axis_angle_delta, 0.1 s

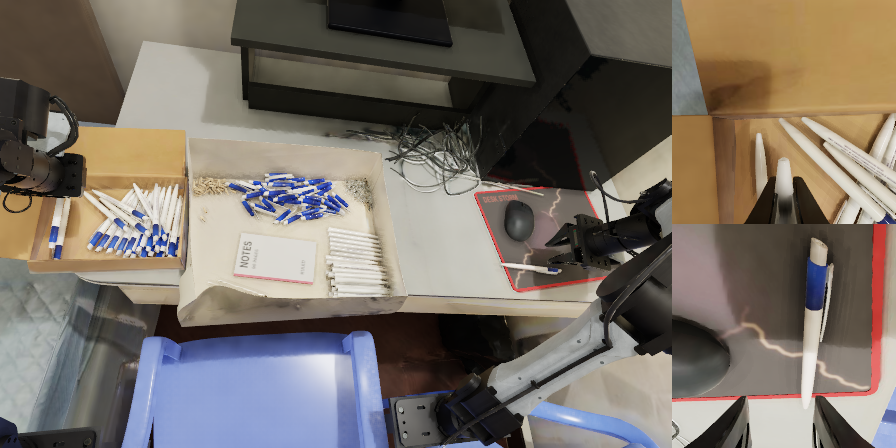R 280 -603 68, 18 21 -96, -98 14 -15, 33. L 416 316 96, 45 9 -89, -1 -99 -11, 8. Camera 5 0 715, 46 -20 -87, -10 -98 18

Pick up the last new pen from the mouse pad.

right position: -1.4 0.8 -0.6; rotation: 0.60 0.80 -0.11 4.5; gripper: 3.4
left position: 0.1 0.4 -0.3; rotation: 0.84 0.21 0.50 0.8; gripper: 0.0
